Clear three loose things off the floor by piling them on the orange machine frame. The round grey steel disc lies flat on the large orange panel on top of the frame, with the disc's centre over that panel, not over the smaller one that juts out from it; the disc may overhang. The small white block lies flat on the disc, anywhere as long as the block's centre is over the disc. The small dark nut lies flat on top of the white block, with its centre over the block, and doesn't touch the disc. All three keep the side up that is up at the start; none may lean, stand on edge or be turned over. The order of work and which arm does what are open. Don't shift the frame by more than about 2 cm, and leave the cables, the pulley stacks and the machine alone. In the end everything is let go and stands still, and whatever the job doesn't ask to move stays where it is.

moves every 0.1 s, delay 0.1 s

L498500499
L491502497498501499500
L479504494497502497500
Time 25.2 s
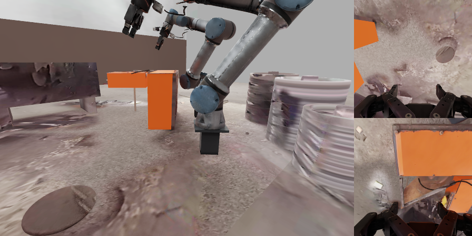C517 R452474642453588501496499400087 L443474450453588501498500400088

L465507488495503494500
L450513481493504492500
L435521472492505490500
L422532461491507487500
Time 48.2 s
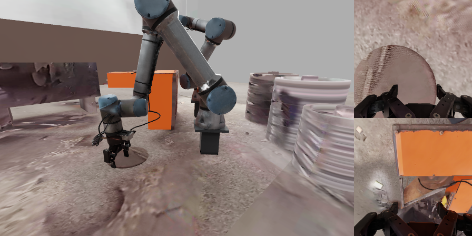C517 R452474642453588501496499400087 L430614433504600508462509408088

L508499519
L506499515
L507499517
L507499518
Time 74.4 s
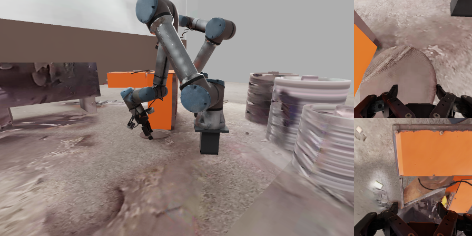C517 R452474642453588501496499400087 L458610500538591514514510401088

L500498503503500498500
L500498503
L499499503
L499499503
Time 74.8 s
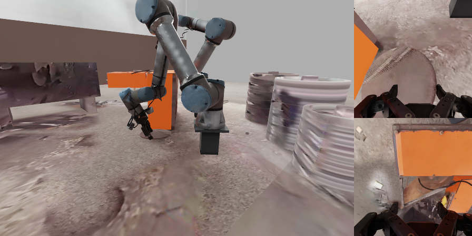C517 R452474642453588501496499400087 L458609500540590516514511402088

L499499503
L499499503
L499499503
L500498503503501499500
L500497503504501499500
L500496503506501498500
L500495503506501498500
L500495503507501498500
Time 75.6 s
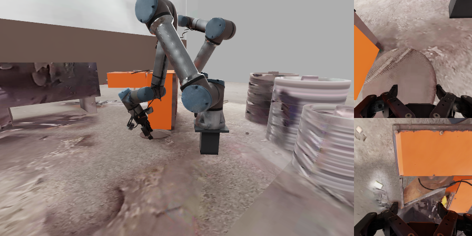C517 R452474642453588501496499400087 L458609500541590518513513402088

L500495503507502498500
L500495503507502498500
L501495503508502498500
L501495503507502498500
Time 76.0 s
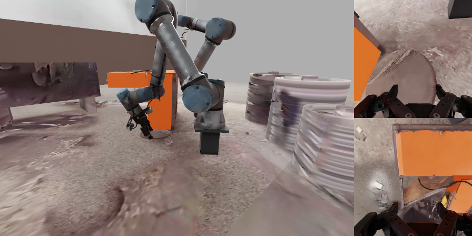C517 R452474642453588501496499400087 L458608500543588522512518402088

L501495503507502498500
L501495503507502498500
L500495503507502498500
L500495503507502498500
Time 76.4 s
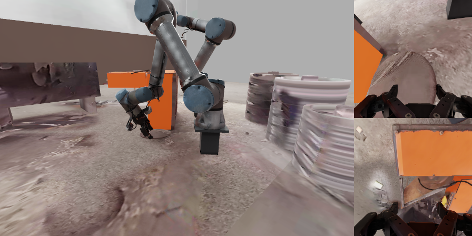C517 R452474642453588501496499400087 L459607501544586525511523403088

L500495503507502497500
L500494503507502497500
L501494503506502498500
L501494503506502498500
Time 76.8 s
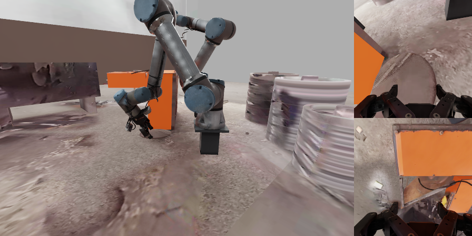C517 R452474642453588501496499400087 L459606501547584529509528404088

L501494502506503498500
L501494503507503498500
L500493503508503499500
L500492503509503499500
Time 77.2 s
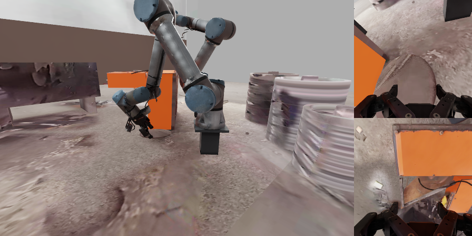C517 R452474642453588501496499400087 L459605501549582531508532405088

L501492503509503499500
L501492503510503499500
L501492503510504499500
L501491503510504499500
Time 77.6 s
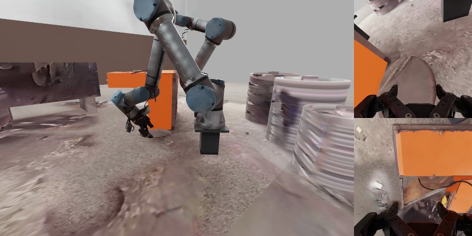C517 R452474642453588501496499400087 L459603500550579535505538408088

L500491503510504499500
L500493503507503499500
L500495503505502499500
L500496503504501500500
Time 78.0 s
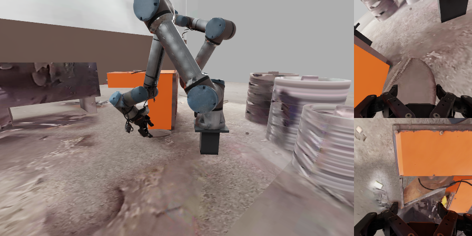C517 R452474642453588501496499400087 L460602500552576539503544410088

L500497504
L499498504
L499498504
L500498504
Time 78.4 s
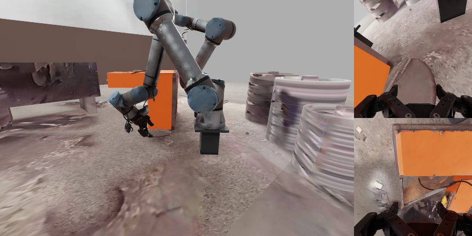C517 R452474642453588501496499400087 L460601500552576539502545411088

L500498504
L500497503503500500500
L500495502505500499500
L500494502507501499500
L501493502509501499500
L500493502510502500500
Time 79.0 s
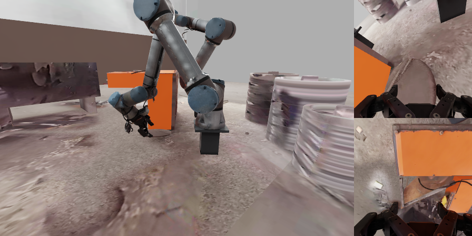C517 R452474642453588501496499400087 L460601500553574541502548412088

L500493502510502500500
L500492502510502500500
L500492502510502500500
L501492502510502500500
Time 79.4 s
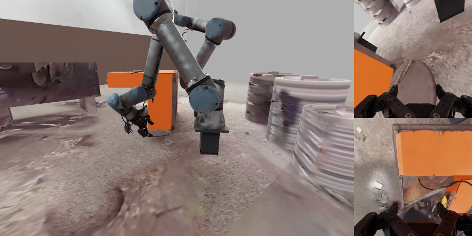C517 R452474642453588501496499400087 L460599500553571546500554416088

L501492502510502500500
L501493502510502500500
L500493502511502500500
L500493502511501500500
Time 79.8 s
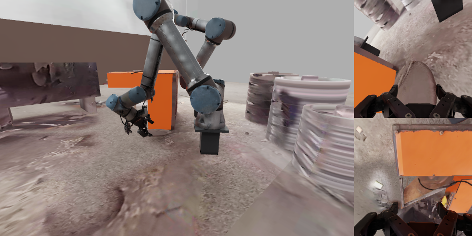C517 R452474642453588501496499400087 L460598500554568550498560420088

L500493502511501500500
L500492503511500500500
L499492503511500500500
L499492503511499501500
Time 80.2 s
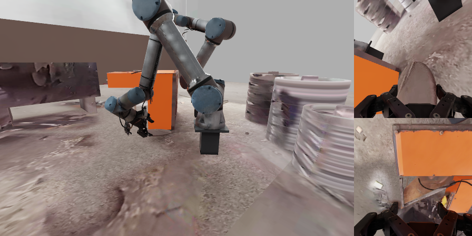C517 R452474642453588501496499400087 L460597499555564554498566425088

L499492504511498501500
L500500500500500500500
L500500500500500500500
L500501495
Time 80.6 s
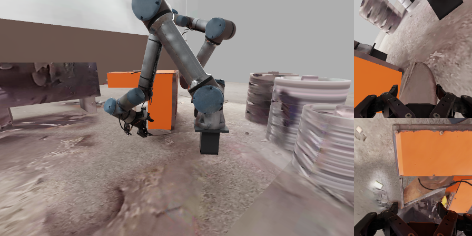C517 R452474642453588501496499400087 L460595499554561559497571429088

L499500490
L498500489
L498499490
L499499493
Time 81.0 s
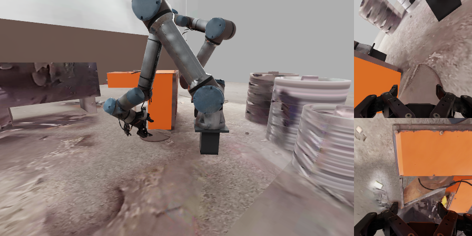C517 R452474642453588501496499400087 L460596498554561558497570428088

L499500496
L499500498
hold
hold
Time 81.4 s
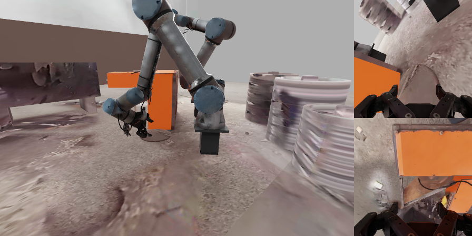C517 R452474642453588501496499400087 L460596497554561558497570428088

hold
L499504499495497504500
L499508499491495507500
L499512499487492510500
L498514499484491512500
L498515499483490514500
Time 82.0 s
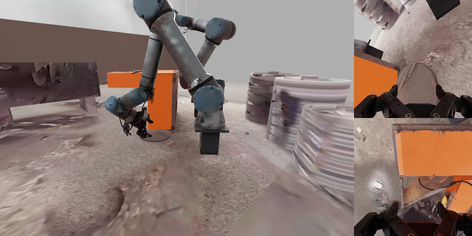C517 R452474642453588501496499400087 L459597496549567555497565424088

L497516499482489514500
L497516499481489515500
L496516499481489515500
L496515499482489514500
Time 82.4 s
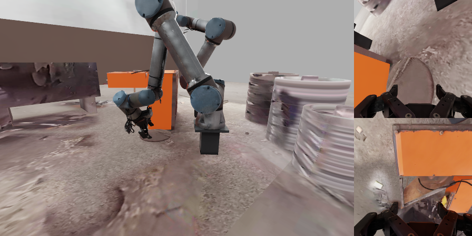C517 R452474642453588501496499400087 L459601496537580548497552415088

L496514499483489514500
L497511499486491511500
L497511500487492511500
L498510500488493510500
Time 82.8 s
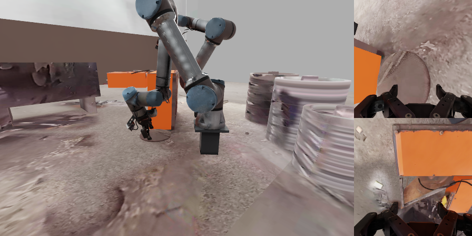C517 R452474642453588501496499400087 L458605496523590538499539408088

L498510500489493509500
L499508500491495507500
L499508500492495506500
L499508500492495506500
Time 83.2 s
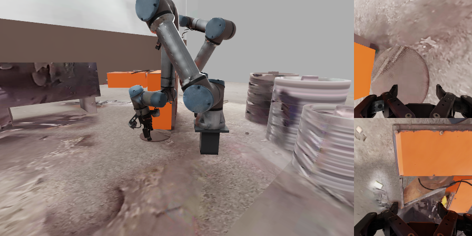C517 R452474642453588501496499400087 L457607496514594531501531405088

L499508500492495506500
L499507500492495506500
L500506500493496505500
L500506500494496505500
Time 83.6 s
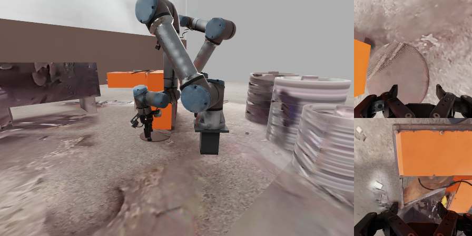C517 R452474642453588501496499400087 L456609496508597525504525403088

L500506500494497504500
L500505500495497504500
L500505500495498503500
L500505499496498503500
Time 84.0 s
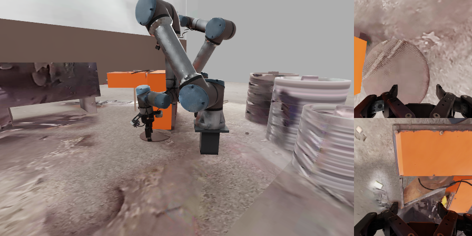C517 R452474642453588501496499400087 L456610496504598520506520402088

L501505499496498503500
L501505499496498503500
L501505499496498503500
L500504500496497503500
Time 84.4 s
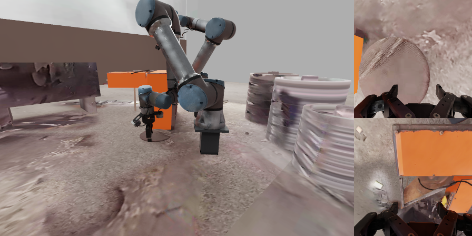C517 R452474642453588501496499400087 L456611496501599517507517402088

L500504500497498502500
L501503500498498501500
L501504500
L501504500
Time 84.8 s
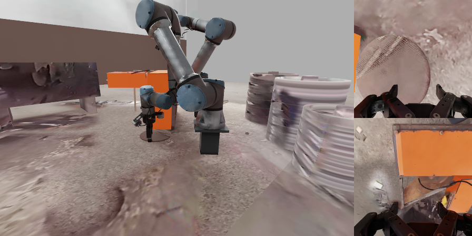C517 R452474642453588501496499400087 L455612496499599514508515401088

L501503500
L501502500
hold
hold
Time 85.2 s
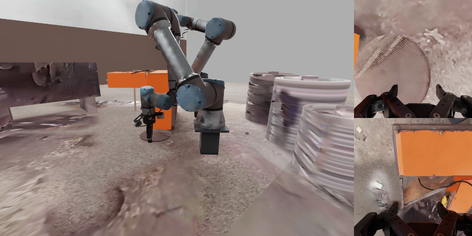C517 R452474642453588501496499400087 L456613496499599514509514401088

hold
L502501504
L503503511
L504503514
L504503512
L503502509
L502501505
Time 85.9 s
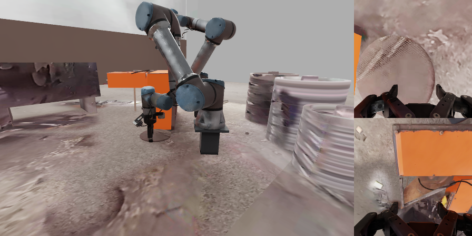C517 R452474642453588501496499400087 L456613499499599514509514401088

L501501503
hold
hold
hold
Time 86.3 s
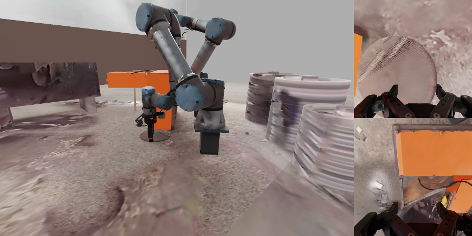C517 R452474642453588501496499400087 L457614500499599514509514401088

hold
hold
L500500501
hold
hold
hold
hold
L500500502
L500500502
L500500502
L500500502
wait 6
L500499502
L500499502
L500499502
L500499502
L500499502
L500499502
L500499502
L500499502
L500499502
L500499502
L500499503
L500499503
L500499503
L500499503
L500499503
L500499503
L500499503
L500499503
L500499503
L500499503
L500498503
L500497503499500500500
L500496503
L499495503
L499495504499501499500
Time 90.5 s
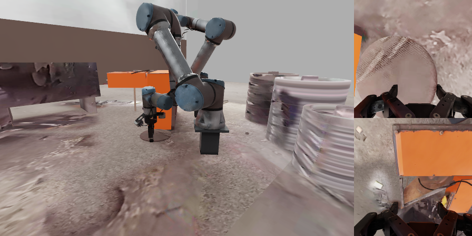C517 R452474642453588501496499400087 L457614500499599512509512401088

L499496504499501497500
L499497504499501495500
L499497504500501494500
L499497504500500493500
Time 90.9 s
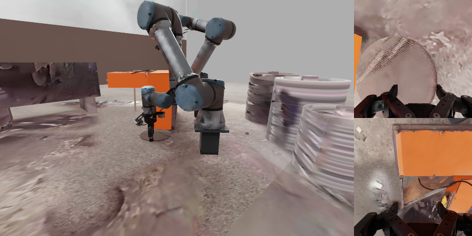C517 R452474642453588501496499400087 L457613500501599511509510401088

L500496504501500493500
L500496504501500493500
L500496504501500493500
L499496504501500495500
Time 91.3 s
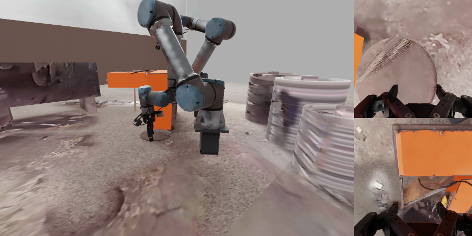C517 R452474642453588501496499400087 L457613500507599510510509401088

L499497504501500497500
L499497504
L499498504
L499498504
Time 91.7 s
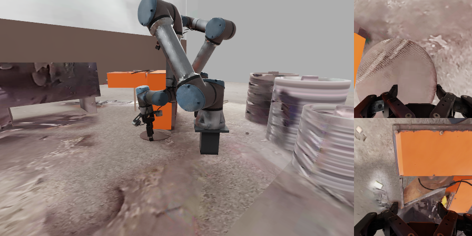C517 R452474642453588501496499400087 L457613500510599510510509401088

L499498504
L499498504
L499498504
L499497504501500498500
L499497504501500496500
L499497504501500495500
L499496504501500494500
L499496504501499494500
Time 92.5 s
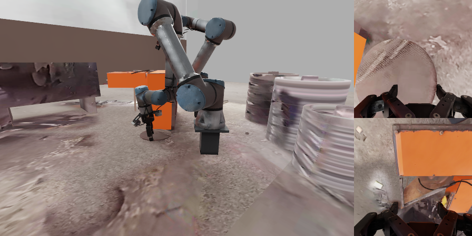C517 R452474642453588501496499400087 L458613500513599509510508401088

L499496504501499493500
L499496504501499493500
L499496504501499493500
L499496504501499493500
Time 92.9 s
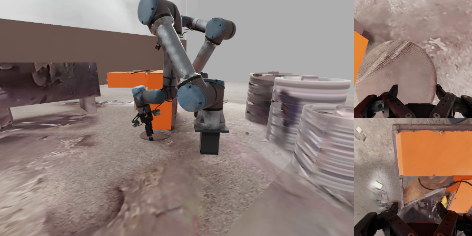C517 R452474642453588501496499400087 L458612500519598509512507401088

L499496504501499493500
L499496504501500493500
L499496504502500493500
L499496504502500493500
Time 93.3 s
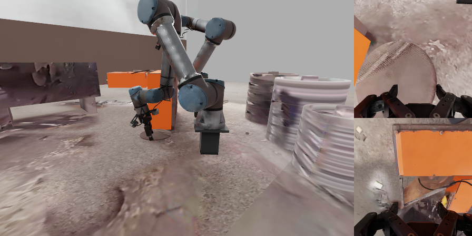C517 R452474642453588501496499400087 L458612500524597509513506401088

L499496503502500493500
L500497500501499493500
L500497500501499493500
L501497500502499494500
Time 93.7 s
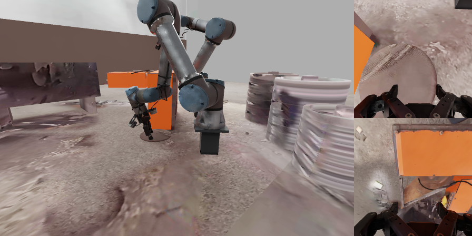C517 R452474642453588501496499400087 L458611501530595511513507401088

L501497500502500494500
L501497500503500495500
L501497500503501495500
L501497500504501495500
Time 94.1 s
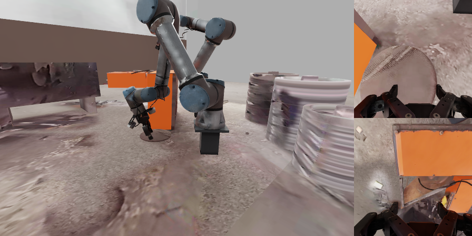C517 R452474642453588501496499400087 L458610501534593512514508401088

L501497501504501495500
L501497501504500495500
L501497501504500495500
L500497500503500497500
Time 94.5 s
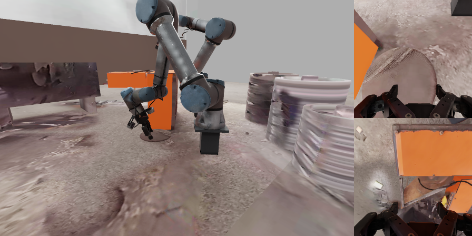C517 R452474642453588501496499400087 L458610501538591515513510401088

L500498500502500498500
hold
hold
hold
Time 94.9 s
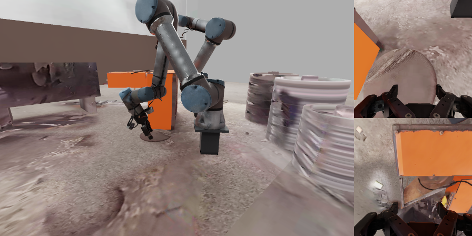C517 R452474642453588501496499400087 L458609501540590516514512402088

hold
L500500498500500504500
L499501496500500509500
L499501495499500509500
L499502495499500513500
L499503495499500515500
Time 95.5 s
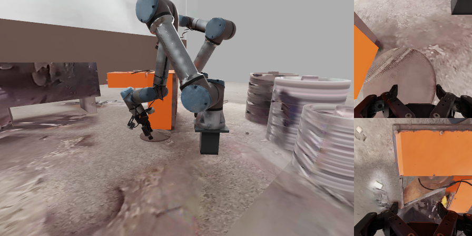C517 R452474642453588501496499400087 L458609500536592517513513402088

L499503495499500515500
L499503495499500516500
L498503496499499517500
L498503496499499517500
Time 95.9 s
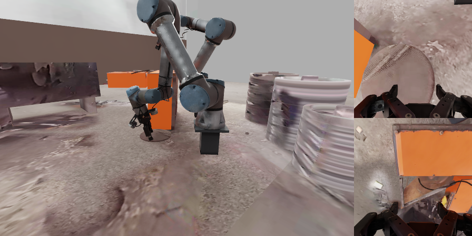C517 R452474642453588501496499400087 L458610499524596516511513402088

L498504497499499516500
L499504498499500514500
L499504499499500513500
L500503499499500511500
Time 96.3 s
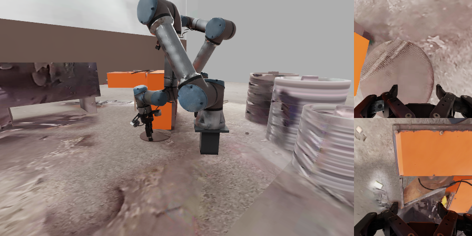C517 R452474642453588501496499400087 L457611499511598515510514402088

L500503500499500509500
L500503500499500508500
L500504500499500507500
L500503500499500506500
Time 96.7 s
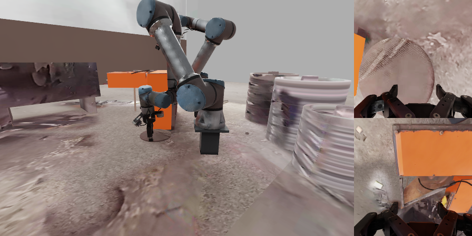C517 R452474642453588501496499400087 L457612499503599515509514401088

L500503500499500504500
L500503501
L501503501
L501503501
